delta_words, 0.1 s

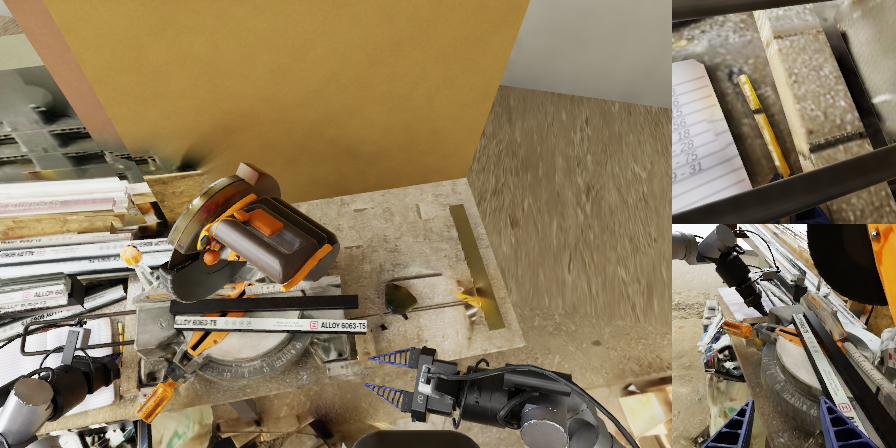R 54 919 225, -95 18 24, 21 -14 97, 43. L -511 1183 331, 22 73 64, 97 -17 -14, 8. Camera 1196, -1 87 50, 100 1 0

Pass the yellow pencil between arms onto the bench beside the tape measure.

R right 0 close 1 L up 1 near 1 tipaway 0 close 8
